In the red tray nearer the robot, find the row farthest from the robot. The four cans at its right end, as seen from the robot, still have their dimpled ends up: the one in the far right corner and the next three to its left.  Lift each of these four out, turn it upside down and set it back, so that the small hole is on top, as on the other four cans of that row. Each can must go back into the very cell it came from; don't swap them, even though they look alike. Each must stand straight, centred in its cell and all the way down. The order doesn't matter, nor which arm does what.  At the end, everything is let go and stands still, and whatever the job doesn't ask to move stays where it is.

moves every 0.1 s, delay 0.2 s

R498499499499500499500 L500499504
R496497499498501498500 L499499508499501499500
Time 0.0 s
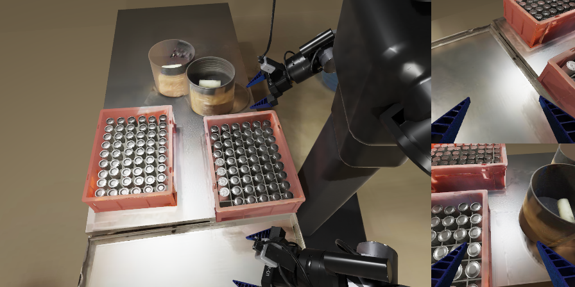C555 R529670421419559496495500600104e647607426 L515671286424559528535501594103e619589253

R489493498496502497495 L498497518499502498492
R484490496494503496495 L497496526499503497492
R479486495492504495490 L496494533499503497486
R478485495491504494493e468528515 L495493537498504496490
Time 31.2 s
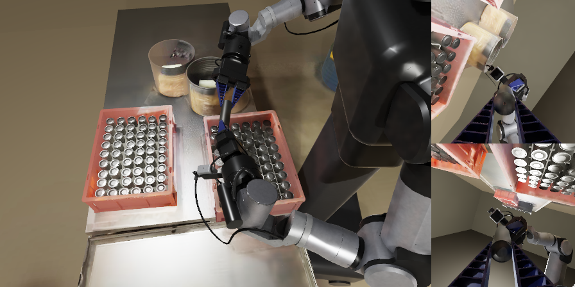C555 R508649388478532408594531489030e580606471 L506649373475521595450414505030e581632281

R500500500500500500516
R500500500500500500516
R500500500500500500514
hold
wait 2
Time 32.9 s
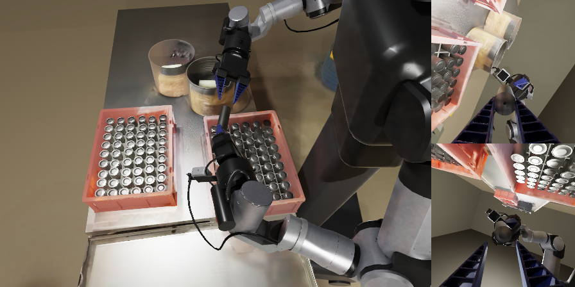C555 R509648396478533408594531489044e582604473 L503650370480531593461411521030e574630276

R502498512502500499500 L494503501486508510490
R502498512 L494501502486509511490
R501498513502501500500 L495501503487509511490
R501497512 L495502504487509511490
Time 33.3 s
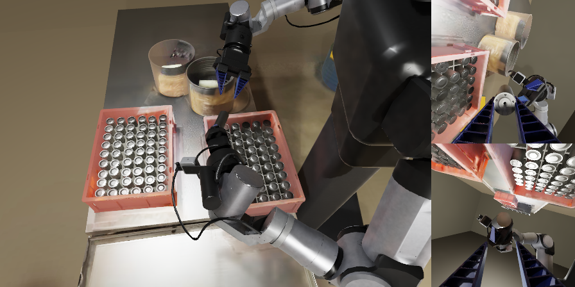C555 R509647400479535409595531489044e583602474 L500651370485544588475412540030e564627274

R501497512502501500500 L497503504486509510490
R501498512 L497502505486509510490
R502498512502500499500 L497503505487509511490
R502498513 L498504506487509511490
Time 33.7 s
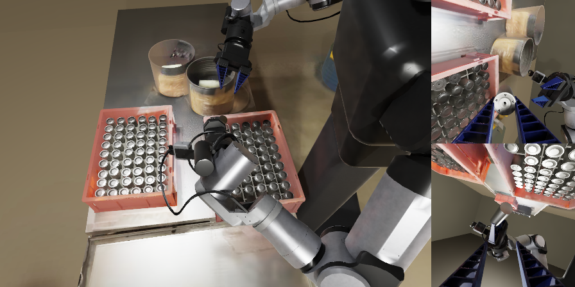C555 R510646405477537410594531489044e584599476 L499652372488559580494419559030e554623275

R501497513 L499505506486509510490
R501499513502501500500 L499504506486509510490
R501499511 L500504506487509511490
R501498509 L501505508487509510490
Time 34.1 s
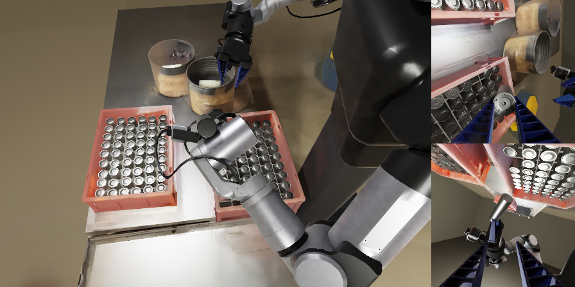C555 R510645410477539411595531490044e585597477 L498654374487572568514433573030e544620278

R501499506 L502506509486509510490
R500500506 L501506509486509510490
R500500503 L503507508487510510490
L503508508487509510490
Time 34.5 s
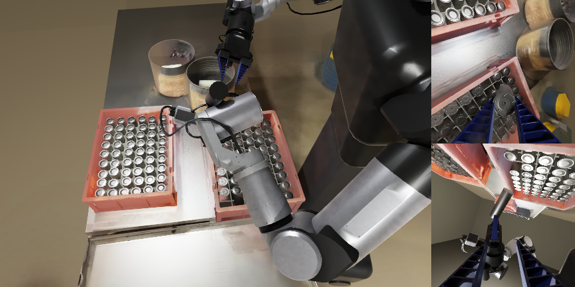C555 R511645412477539411594531490044e585596478 L498657377483582555532452582030e537617284

L503510508486509510490
L504510509486509510490
L503511507487508510490
L503510506490507508490
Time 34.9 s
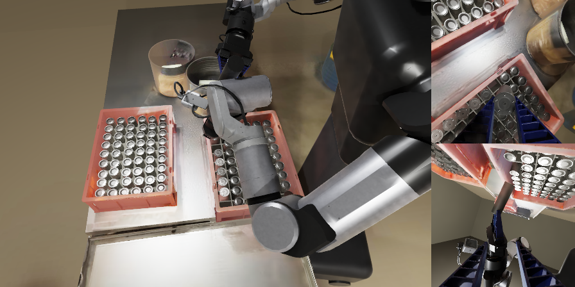C555 R511645412477539411594531489044e585596478 L499660381477588541548474583030e531614293

L503508504491506506490
L502506503493504505490
L501505502495503504490
L501506501495502503490e493493506
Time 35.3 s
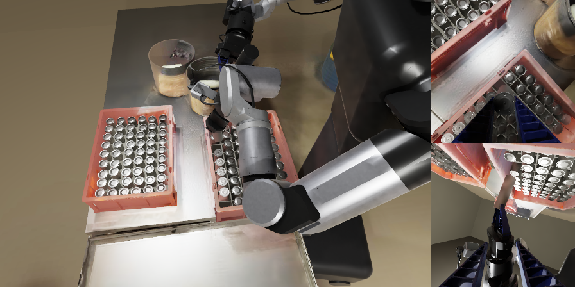C555 R511645412477539411594531489044e585596478 L500663383471590532557489581030e528612299

L501505501495503503490e492491507
L501503501496503502490
L500503501497502502490
L500504501497502503490
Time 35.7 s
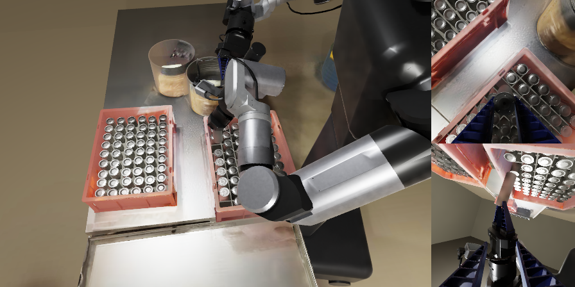C555 R511645412477539411594531489044e585596478 L501665384468591528561497579029e526611303

L500503500498501502490
hold
hold
hold
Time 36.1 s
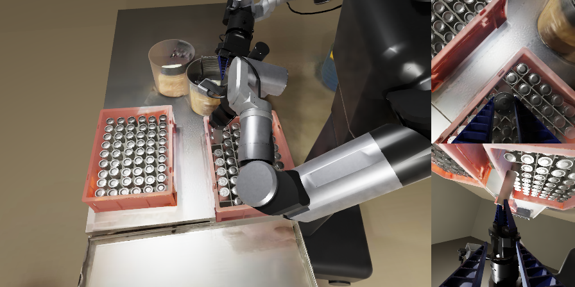C555 R511645412477539411594531489044e585596478 L501666385467590527562499578030e526610304

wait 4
L500504499
L500508499499499501490
L501512499
L501513500
L501514499
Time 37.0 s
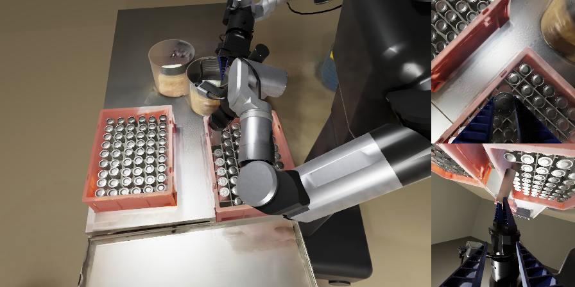C555 R511645412477539411594531489044e585596478 L500669384465590525561501579029e527611304

L501514500
L502513500e500500499
L501512500
L500511499
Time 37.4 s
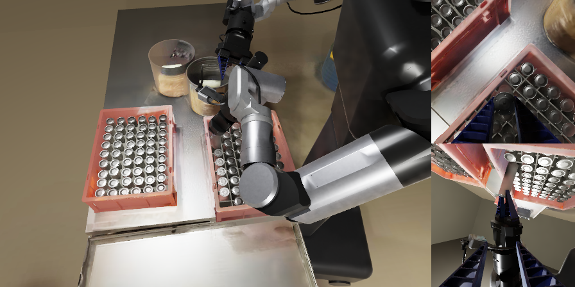C555 R511645412477539411594531489044e585596478 L501673384465590526561501579029e528612304

L499510499
L501514499
L501518500
L502523500
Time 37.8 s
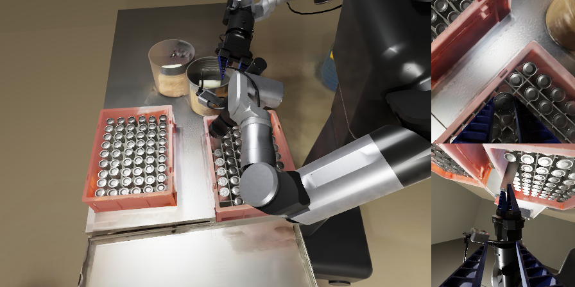C555 R511645412477539411594531489044e585596478 L500677384465590525561501579029e528613303

L502523500
L502520500
L502516500
L501513500
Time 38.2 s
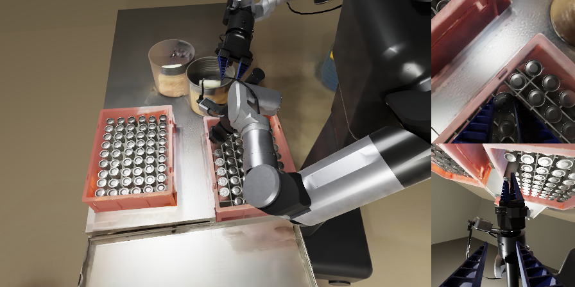C555 R511645412477539411594531489044e585596478 L500686384465590525561501579029e530615304

L501511500
L501509500
L502508500
L502507500
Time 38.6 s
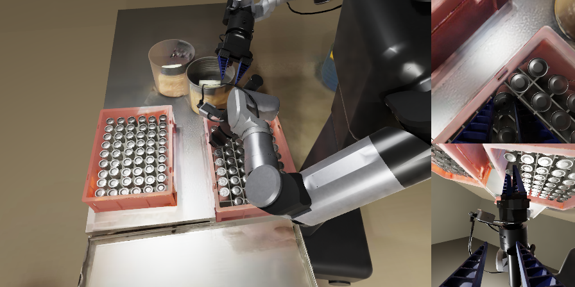C555 R511645412477539411594531489044e585596478 L500690384465590525561501579029e532617304

L501506500
L501505500
L501506500
L501504501
